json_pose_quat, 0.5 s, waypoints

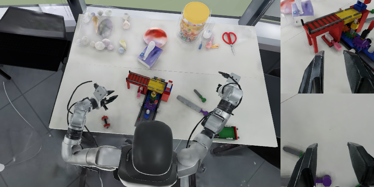R 376 -361 126, 42 -28 -86, -48 -88 5, 41. L 295 178 159, 63 -68 -38, -74 -68 0, 25. Camera -41 37 993, 39 2 -92, 9 -100 2
{"right": {"position": [0.376, -0.361, 0.126], "rotation": [0.089, 0.937, -0.231, 0.248], "gripper": 0.041}, "left": {"position": [0.295, 0.178, 0.159], "rotation": [0.223, 0.761, -0.335, 0.509], "gripper": 0.025}}

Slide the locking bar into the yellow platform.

{"right": {"position": [0.298, -0.330, 0.082], "rotation": [0.001, 0.966, 0.072, 0.249]}}
